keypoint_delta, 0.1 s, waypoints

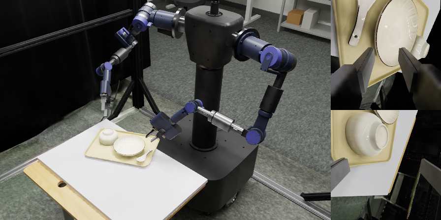R -360 1207 1746, 0 53 -85, 1 -85 -53, 89. L -84 1250 1553, -69 72 8, -71 -70 9, 30. Camera 1343, 0 56 83, 100 0 0

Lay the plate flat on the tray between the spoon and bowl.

R501502500501504502500496498 L506462499494493501508507499
